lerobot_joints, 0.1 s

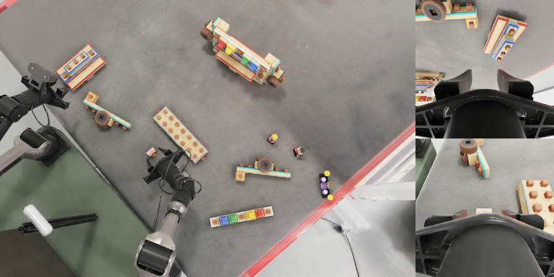R joints 27 108 -54 71 46 62, 266 -1 72, -1 78 -63, 100 2 1, 50. L joints 14 45 -42 2 57 -2, 194 354 212, 59 16 -79, -26 97 0, 44. Camera 304 -226 1498, 10 10 -99, 74 -68 0
{"right_j1.pos": 26.9, "right_j2.pos": 107.6, "right_j3.pos": -54.4, "right_j4.pos": 70.6, "right_j5.pos": 45.8, "right_j6.pos": 61.9, "right_grip.pos": 58, "left_j1.pos": 13.9, "left_j2.pos": 45.1, "left_j3.pos": -42.0, "left_j4.pos": 1.5, "left_j5.pos": 56.6, "left_j6.pos": -1.7, "left_grip.pos": 51}

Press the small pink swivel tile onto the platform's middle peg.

{"right_j1.pos": 28.3, "right_j2.pos": 111.1, "right_j3.pos": -53.5, "right_j4.pos": 74.6, "right_j5.pos": 43.2, "right_j6.pos": 58.0, "right_grip.pos": 58, "left_j1.pos": 13.7, "left_j2.pos": 45.6, "left_j3.pos": -42.7, "left_j4.pos": 1.7, "left_j5.pos": 57.2, "left_j6.pos": -2.1, "left_grip.pos": 52}
